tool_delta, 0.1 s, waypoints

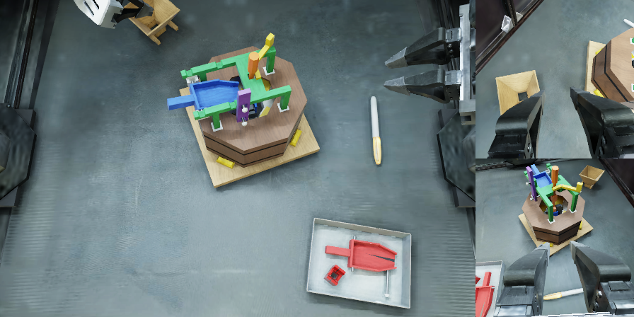R 207 486 289, -86 49 15, 18 1 98, 25. L -164 556 466, 67 67 31, 53 -14 -83, 32. Camera 722, 0 94 33, 100 0 0

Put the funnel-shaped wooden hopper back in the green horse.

R499500505501499499501 L496452508498489486501
